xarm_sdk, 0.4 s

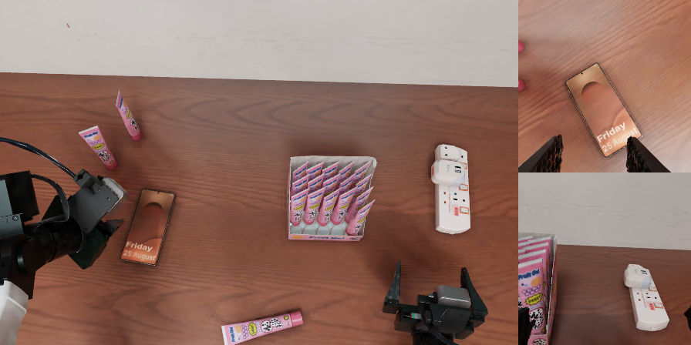R 242 -267 196, 99 -12 -6, -11 -98 15, 96. L 312 257 211, 55 -31 -78, -62 -77 -13, 37. Camera 75 -4 878, 44 2 -90, 4 -100 0
right.set_servo_cartesian([242.0, -267.5, 195.9, 112.6, -80.6, 60.7])
right.set_gripper_position(850)
left.set_servo_cartesian([311.9, 256.7, 211.4, -170.3, -38.1, -44.9])
left.set_gripper_position(327)

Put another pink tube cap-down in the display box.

right.set_servo_cartesian([242.1, -267.2, 195.9, 112.4, -80.7, 61.0])
left.set_servo_cartesian([296.2, 309.9, 215.8, -167.9, -39.2, -45.3])
left.set_gripper_position(333)
